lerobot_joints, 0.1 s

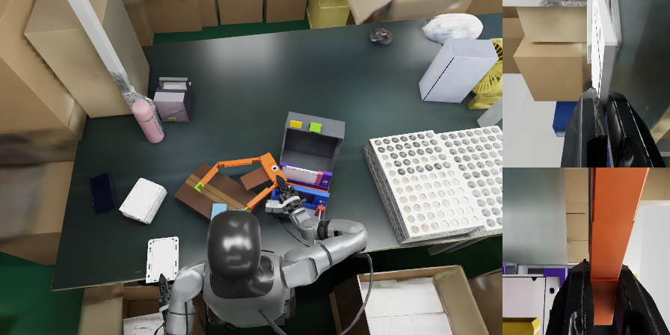R joints -50 -71 83 -31 -6 39 -44, 332 -123 168, 93 38 0, 0 0 100, 14. L joints 62 20 3 -3 61 -6 67, 39 281 70, 95 31 -1, -1 -2 -100, 6. Camera -131 -30 1120, 47 0 -88, -5 -100 -2
{"right_j1.pos": -50.0, "right_j2.pos": -71.1, "right_j3.pos": 83.2, "right_j4.pos": -30.7, "right_j5.pos": -6.2, "right_j6.pos": 38.8, "right_j7.pos": -43.8, "right_grip.pos": 17, "left_j1.pos": 61.7, "left_j2.pos": 19.6, "left_j3.pos": 3.4, "left_j4.pos": -3.3, "left_j5.pos": 60.9, "left_j6.pos": -6.4, "left_j7.pos": 66.6, "left_grip.pos": 7}

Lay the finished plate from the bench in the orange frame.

{"right_j1.pos": -50.0, "right_j2.pos": -71.1, "right_j3.pos": 83.2, "right_j4.pos": -30.7, "right_j5.pos": -6.2, "right_j6.pos": 38.8, "right_j7.pos": -43.8, "right_grip.pos": 0, "left_j1.pos": 67.8, "left_j2.pos": 26.5, "left_j3.pos": 4.1, "left_j4.pos": -10.7, "left_j5.pos": 62.9, "left_j6.pos": -11.5, "left_j7.pos": 67.0, "left_grip.pos": 0}
